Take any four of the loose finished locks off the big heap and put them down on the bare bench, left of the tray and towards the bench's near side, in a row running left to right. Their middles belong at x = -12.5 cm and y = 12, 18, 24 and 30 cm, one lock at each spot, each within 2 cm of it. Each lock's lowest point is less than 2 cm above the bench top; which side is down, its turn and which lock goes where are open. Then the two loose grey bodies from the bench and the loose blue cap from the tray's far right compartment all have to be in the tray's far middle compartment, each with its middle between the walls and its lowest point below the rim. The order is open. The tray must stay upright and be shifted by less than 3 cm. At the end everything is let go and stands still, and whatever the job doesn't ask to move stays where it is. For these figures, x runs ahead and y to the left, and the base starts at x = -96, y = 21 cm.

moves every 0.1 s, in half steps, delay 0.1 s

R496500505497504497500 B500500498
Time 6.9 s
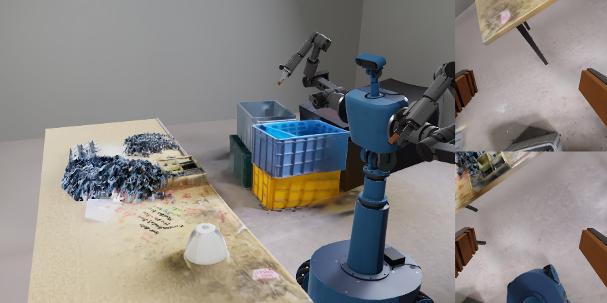C519 R565605821440576474505536593068 L635608588438574475504535594068 E500529

R481502510489514489500 L499500504
R461504523480530479500 L499500504
R445512536476542469500
R430524552471556460500
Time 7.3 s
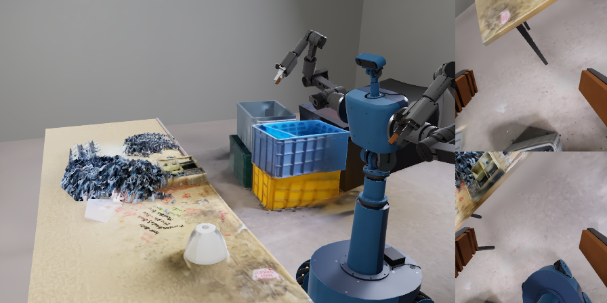C519 R559604826444579475524545586068 L635608588438574475504534594068 E500529

R422540566470568456500
R422558577474576453500
R427574587477584450500
R439588594483588450500
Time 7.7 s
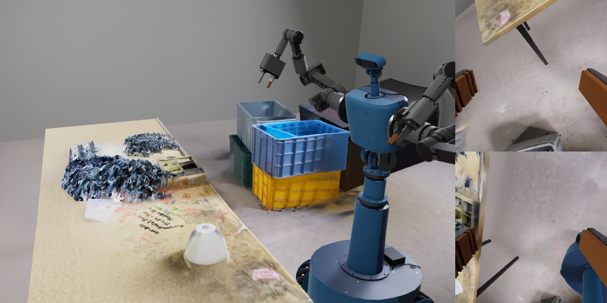C519 R543613841460590482577543547068 L635608588438574475504534594068 E500528

R455596596491588451500
R474596593498582456500
R489590586503574460500
R501576574506562468500
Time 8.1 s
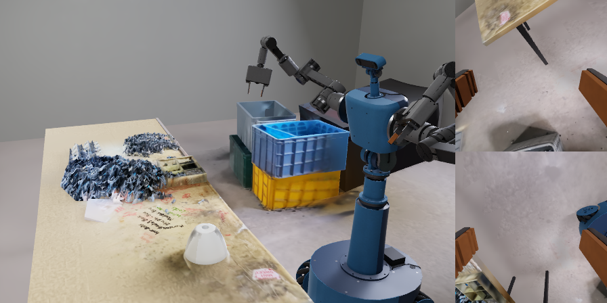C519 R535632862485599494598514485068 L635608588438574475504534594068 E500528

R507556552507544477500
R507536531504526484500
R503514510503510493500
R500504500
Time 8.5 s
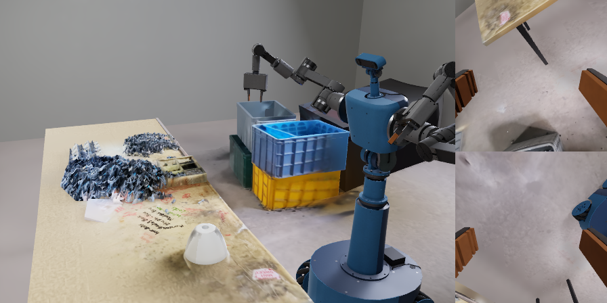C519 R536642872499600499591501458068 L635608588438574475504535594068 E500528

R499504497
R499504497
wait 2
B505499505
B510498511
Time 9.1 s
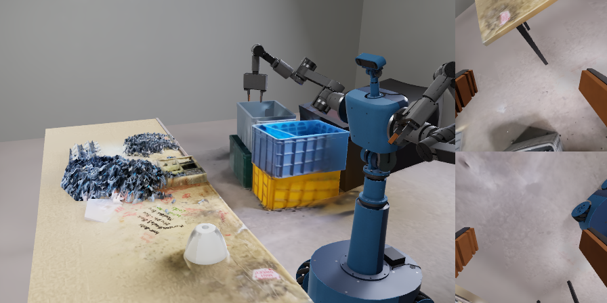C519 R536642872500600500590500457068 L635608588438574475504535594068 E500528

B514497516
B517496517
B518496519
B518496519
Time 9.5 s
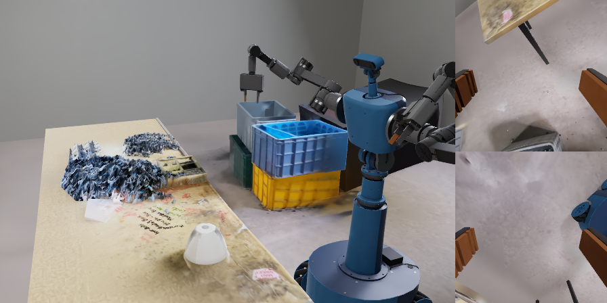C519 R530642868500600500591500459068 L635608586438574474502535594068 E500528

B518496519
B518496519
B518495519
B518495519
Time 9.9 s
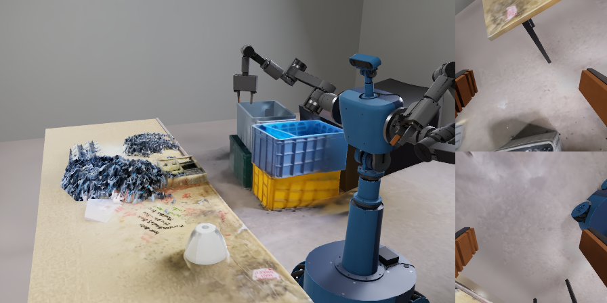C519 R520642862500600500593500463068 L636608584439574472498535594068 E500528

B518495519
B518496520
B518496520
B518496519
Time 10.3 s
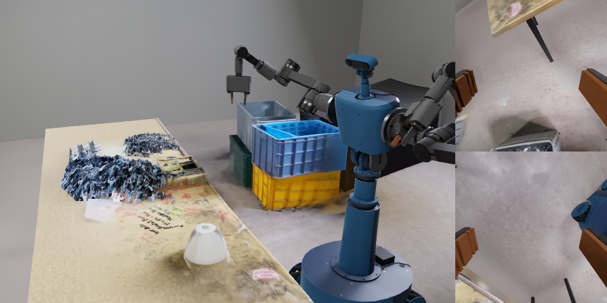C519 R511642855500600500594500466068 L636608582440574469495535594068 E500528

B519496519
B519495519
B519495519
B518495519
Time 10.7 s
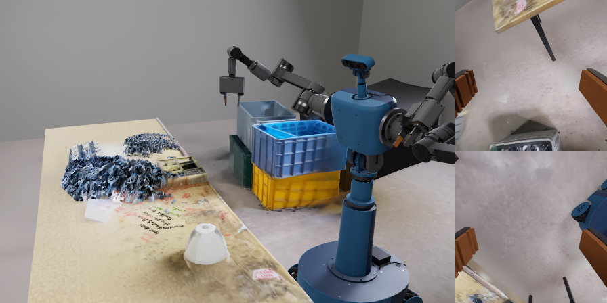C519 R502642848500600500595500470068 L637608579442574467491535593068 E500528

B518496519
B518496519
B518496519
B518496520
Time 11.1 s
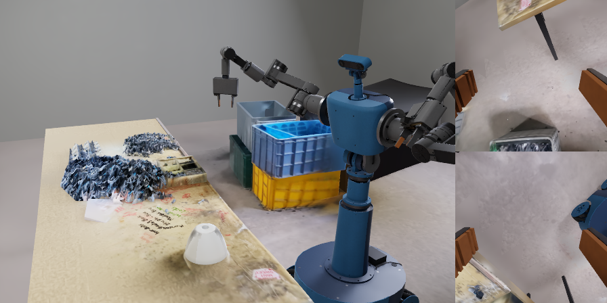C519 R493642840500600500596500473068 L638608577443574465488535593068 E500528

B518495520
B518495520
B518495519
B518496519
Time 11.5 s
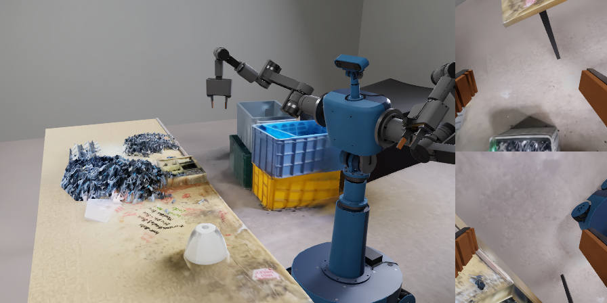C519 R484642832500600500597500477068 L640608575444574463484535593068 E500528

B518496519
B518496519
B518496519
B518496519
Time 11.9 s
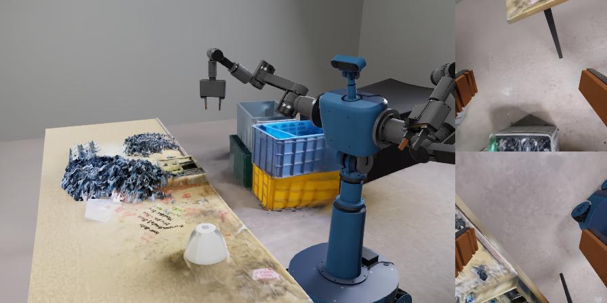C519 R476642824500600500598500481068 L641608573446574461481535592068 E500528

B518496519
B518496519
B518496519
B519496519
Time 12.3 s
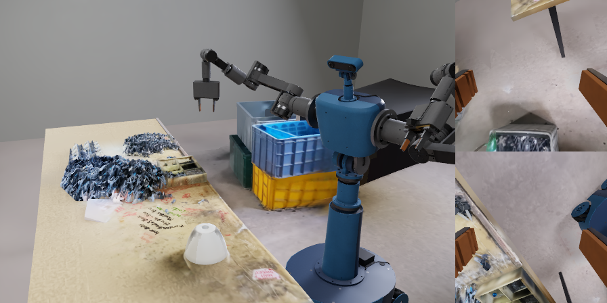C519 R468642816500600500599500484068 L642608571447574459477535591068 E500528

B519497520
B519497520
B519497519
B518497519
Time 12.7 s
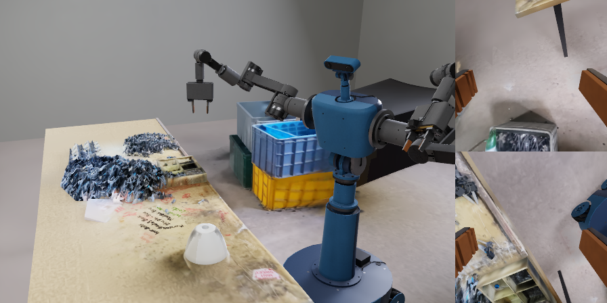C519 R460642807500600500599500488068 L643608569449574457474535590068 E500528

B518497519
B518497519
B518496519
B518496520
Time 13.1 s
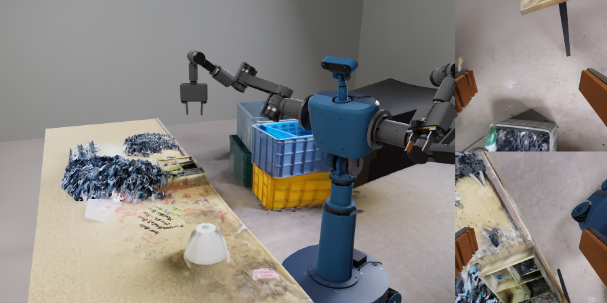C519 R453642798500600500600500492068 L645608566450574455471535589068 E500528

B518496520
B519497519
B519497519
B519497519
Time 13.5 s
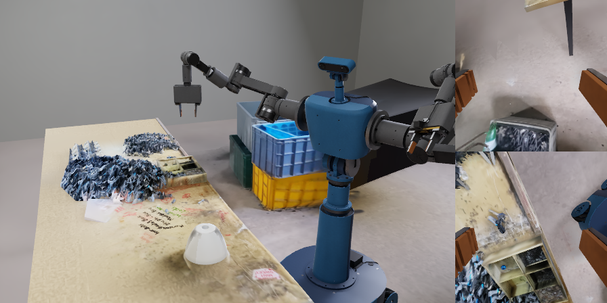C519 R446642789500600500600500495068 L646608565452574453467535588068 E500528

B519497519
B518497519
B518496519
B518496519
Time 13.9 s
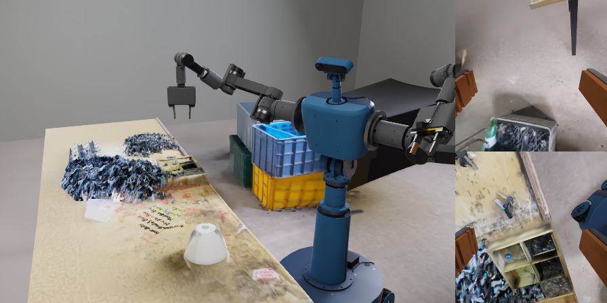C519 R439642779500600500600500499068 L648608562454574451464535587068 E500528

B518496520
B519497520
B519497520
B519497519
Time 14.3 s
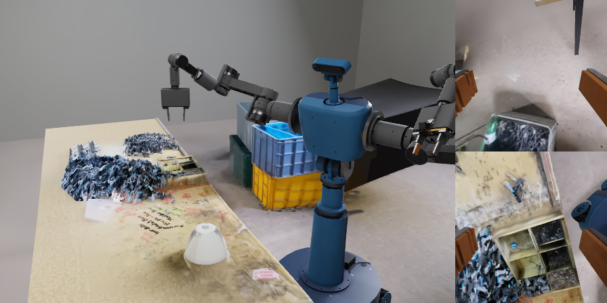C519 R433642769500600500600500503068 L650608561456574450461535585068 E500528

B518497519
B518496519
B518496519
B518496519
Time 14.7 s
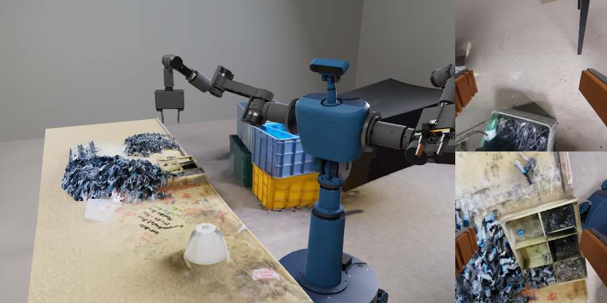C519 R427642759500600500600500507068 L651608559458574448458535584068 E500528

B519496519
B519497519
B519497519
B519497519
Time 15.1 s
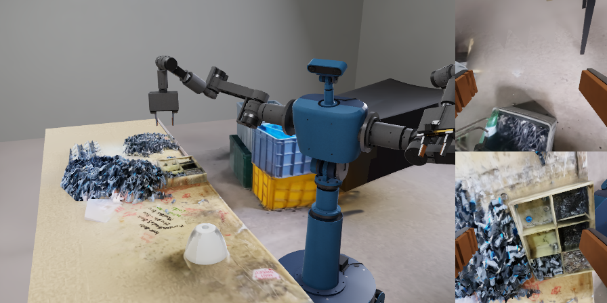C519 R421642749500600500599500510068 L653608557459574447455535582068 E500528

B518496520
B518496520
B518496520
B518497519
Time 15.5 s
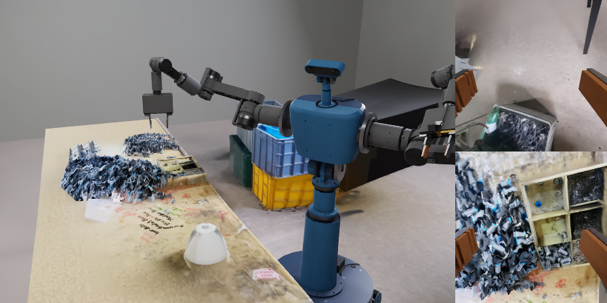C519 R416642738500600500599500514068 L655608555462574445452535580068 E500528

B519497519
B519497519
B514497514
B509498508
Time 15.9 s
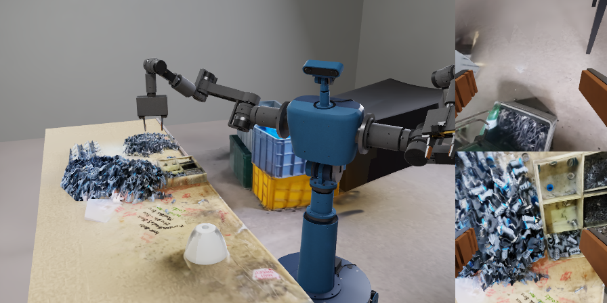C519 R412642728500600500598500518068 L657608554464574444449535579068 E500528

hold
hold
hold
hold
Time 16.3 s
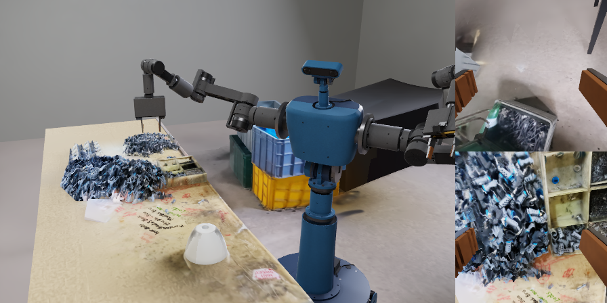C519 R410642724500600500598500519068 L658608553464574443448535578068 E500528

R497504499498504501500
R492518498498512501500
R483534496496524500500
R478550495496534500500
R477560498496542500500
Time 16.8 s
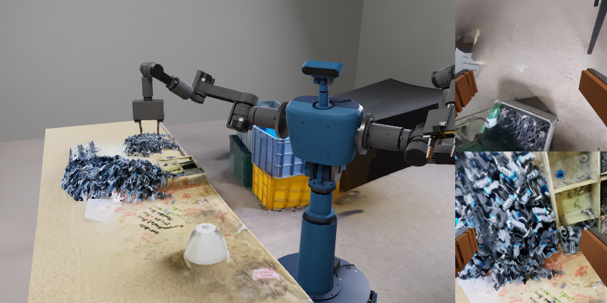C519 R408647723499600498600501505068 L658608553464574443448535578068 E500528

R476566499494548502500
R477566500494548502500
R480564506494548502500
R483558506494544502500
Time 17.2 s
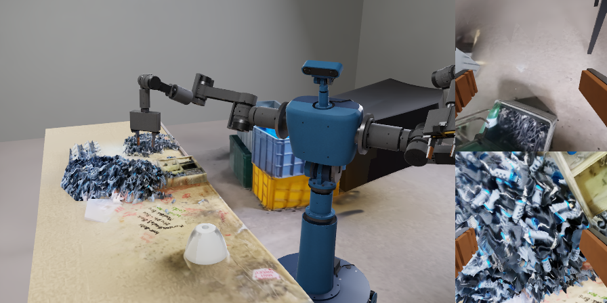C519 R403661723496600494595502469068 L658608553464574443448535578068 E500528

R485550507494538499500
R490538506494530499500
R496522505497516499500
R499508503
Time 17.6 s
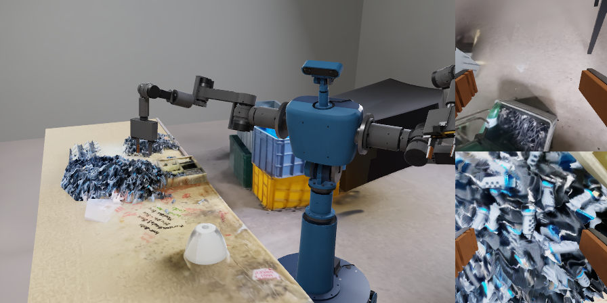C519 R400670724495599491584500446068 L658608553464574443448535578068 E500528

hold
hold
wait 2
R497508499499500503460
R496518498496498505460
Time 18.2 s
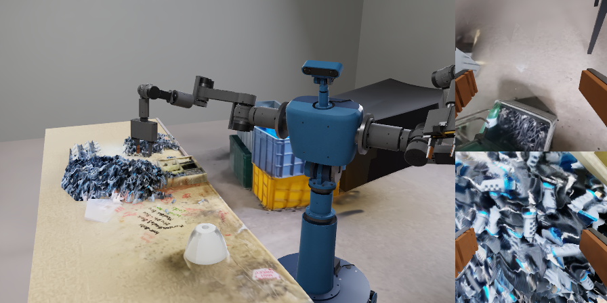C519 R400671724494599491584500445056 L658608553464574443448535578068 E500528

R499522498497498502481
R501522502500500500492
R501522502
R500522500
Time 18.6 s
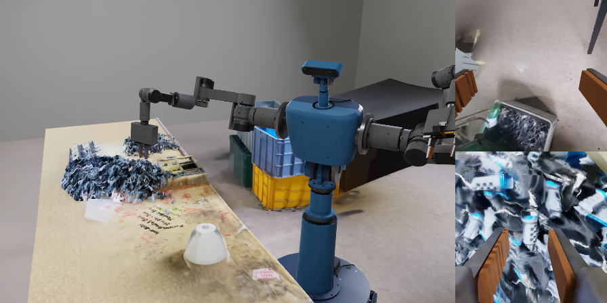C519 R399675724493599490584501446025 L658608553464574443448535578068 E500528

R500522500
R500522500
R501520502
R501516502
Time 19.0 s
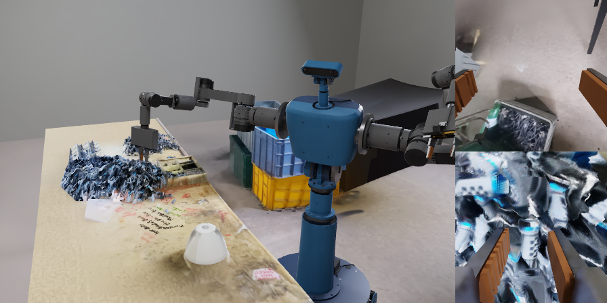C519 R399680724493599490584501446025 L658608553464574443448535578068 E500528

R500510500
R500508500
R500504500500500500483
R500502500500500500483
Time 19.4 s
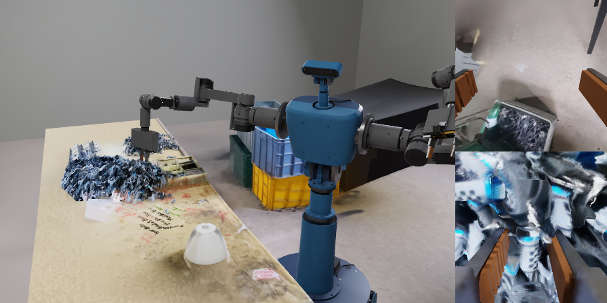C519 R399682724493599490584501446019 L658608553464574443448535578068 E500528

R498500501500500500494
R500500500500500500494
R500500500500500500494
R500490500
R500480500
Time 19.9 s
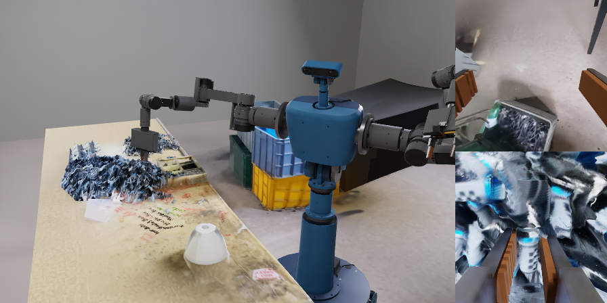C519 R399682724493599490584501446014 L658608553464574443448535578068 E500528

R500474500
R500472500
R499470498
R499470498
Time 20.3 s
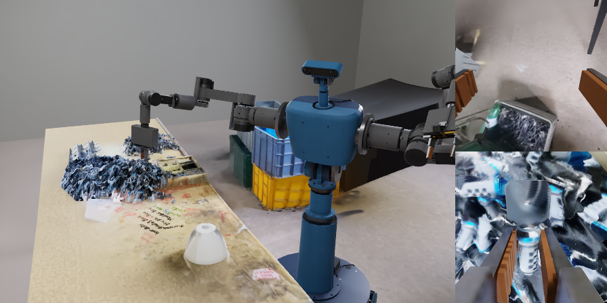C519 R400677724493599490584500446014 L658608553464574443448535578068 E500528

R500472500
R500472500
R500470500
R499476498
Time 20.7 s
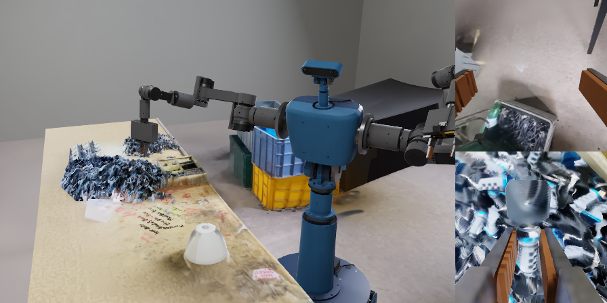C519 R400671724493599490584500445014 L658608553464574443448535578068 E500528

R499490498
hold
hold
hold
R503498489501494502490
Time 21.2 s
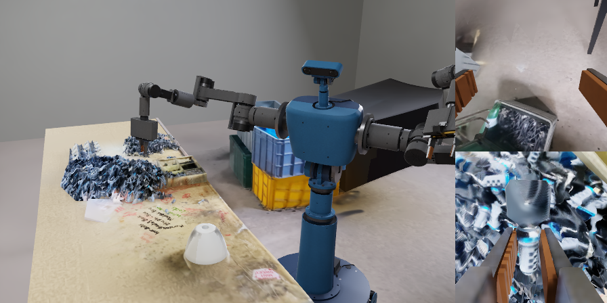C519 R400669724493599490584500446014 L658608553464574443448535578068 E500528

R508494452503478505490
R519492406507458507490
R537494361508438509490
R564502332511424510490
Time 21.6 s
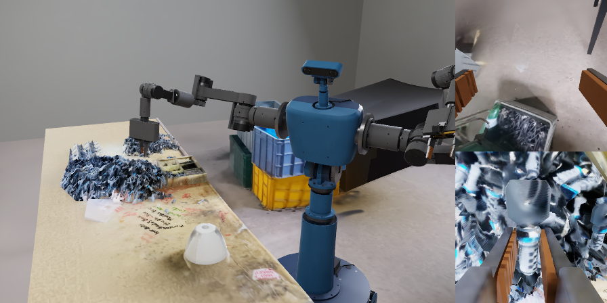C519 R402667710491599492594506466014 L657608553464574443448535578068 E500528

R596512311513410509490
R632526308514402508490
R666540317513398506490
R691552339512396500490
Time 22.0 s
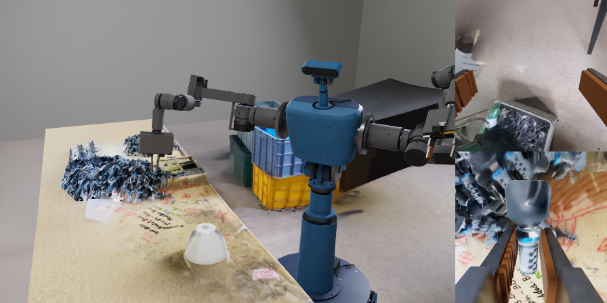C519 R425671671489599494593512534014 L657608553464574443448535578068 E500528

R709558370512398497490
R712560404511404495490
R698554439510416494490
R670546466509432492490
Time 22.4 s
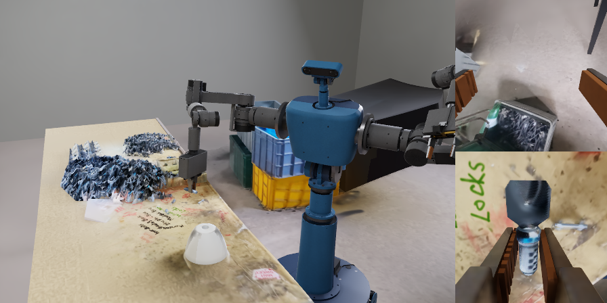C519 R467682645495600497546506588014 L658608553464574443448535578068 E500528

R630534485507448493490
R578520496502470496490
R531506500501488497490
R504500500
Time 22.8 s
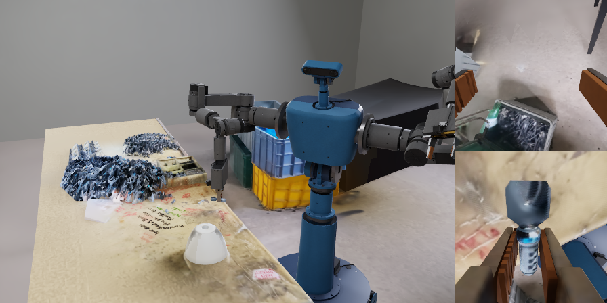C519 R491689642499600499516501599014 L658608553464574443448535578068 E500528

hold
hold
hold
R500512500499502503490
R499524498
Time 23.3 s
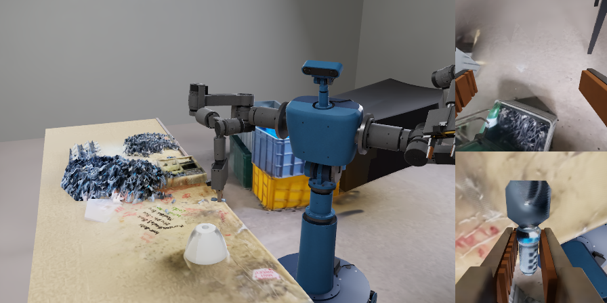C519 R491689642499600500516500599014 L658608553464574443448535578068 E500528

R501524497
R500516500
R500512500
R500506500500500500514
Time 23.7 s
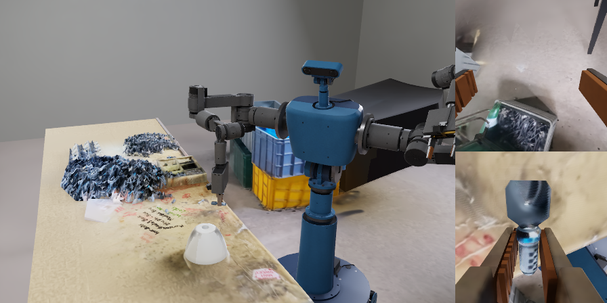C519 R491693642499600500516501599014 L658608553464574443448535578068 E500528

R500502500500500500511
hold
hold
hold
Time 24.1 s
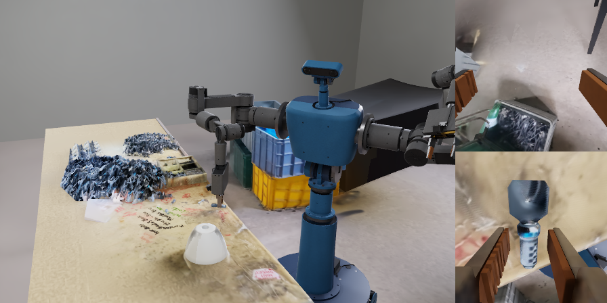C519 R491694642499600500516501599025 L658608553464574443448535578068 E500528

hold
R500490500
R500480500
R500476500
R500472500
R500470500
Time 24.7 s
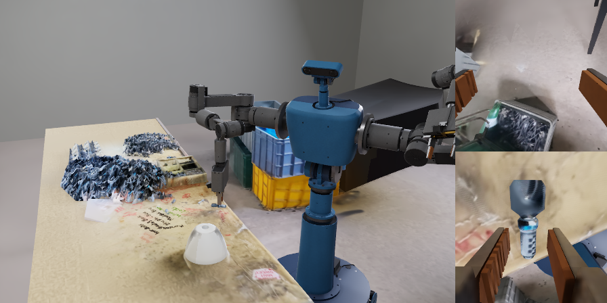C519 R491690642499600500516500599025 L658608553464574443448535578068 E500528

R500470500
R500472500
R500472500
R500470500
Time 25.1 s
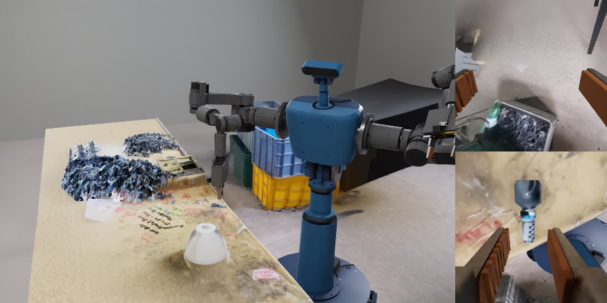C519 R491684642499600500516500599025 L658608553464574443448535578068 E500528

R499478498
R499490498
hold
hold
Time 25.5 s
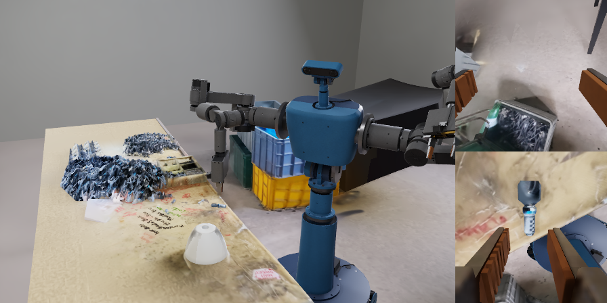C519 R491681642499600500516500599025 L658608553464574443448535578068 E500528

hold
R487498501
R446490504498504504500
R391478511495510508500
R346468528494516509500
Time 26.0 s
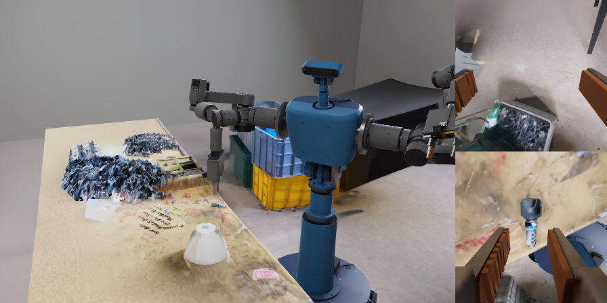C519 R483679642497600499517502599025 L658608553464574443448535578068 E500528

R310462555495520510500
R293462587497522511500
R285462628499524510500
R299468661501526509500
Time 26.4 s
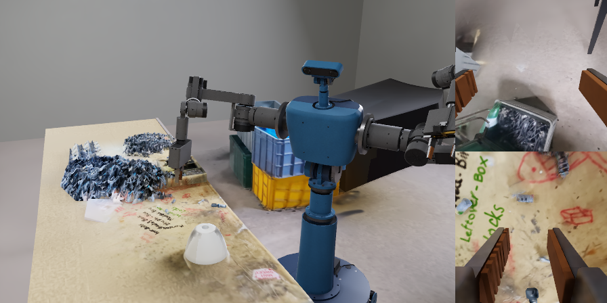C519 R443671657489599497529506596025 L658608553464574443448535578068 E500528

R317478694503530508500
R351488714504528502500
R390498717505526497500
R427508704507524496500
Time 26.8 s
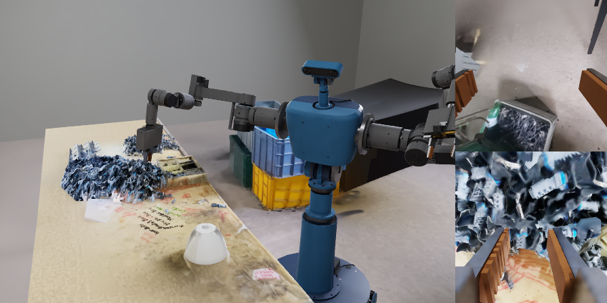C519 R407667698486599502546505589025 L658608553464574443448535578068 E500529

R455514670504518495500
R477514633501514494500
R493508575502508496500
R499502529
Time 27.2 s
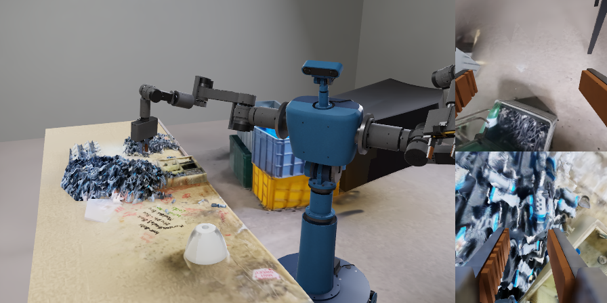C519 R399670731490599507556500583025 L658608553464574443448535578068 E500529

R500500504
hold
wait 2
R497512499501502502500
R497524499
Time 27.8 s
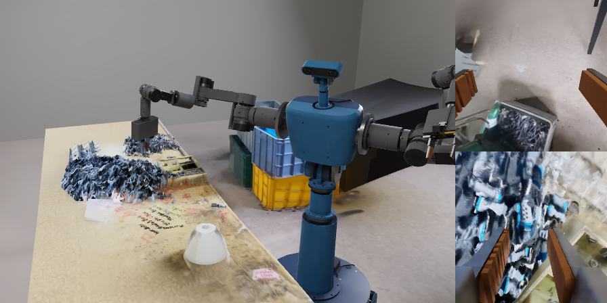C519 R399670733490599507557500582025 L657608553464574443448535578068 E500529

R499530498502502503500
R499528498
R499528498502502503500
R497528499
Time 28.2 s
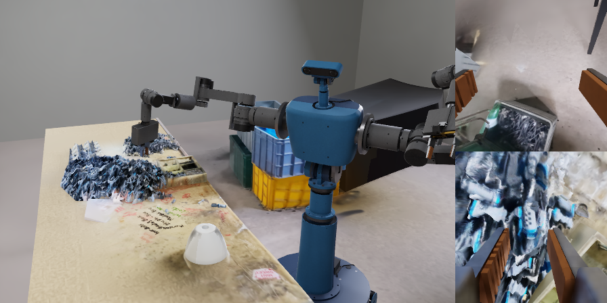C519 R398675733488599509558500581025 L657608553464574443448535578068 E500529

R498518501
R500516500
R500522500
R501520502
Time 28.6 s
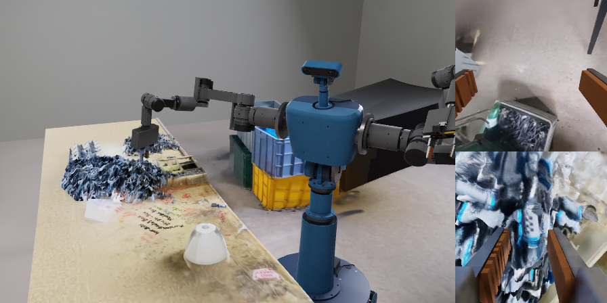C519 R398680733487599509558500581025 L657608553464574443448535578068 E500529

R501514502
R500512500
R500508500
R500504500501500502483
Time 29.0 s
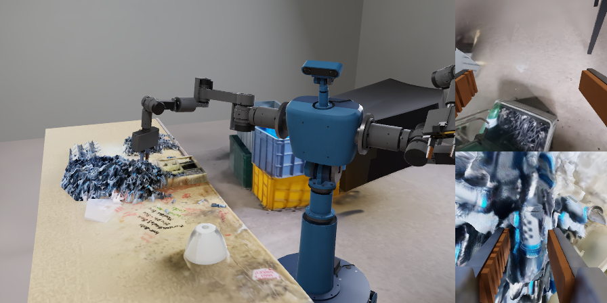C519 R398683733487599509558500581025 L657608553464574443448535578068 E500528

R500502500501500502483
R501500497500500500494
R499500498500500500495
R500500500500500500495
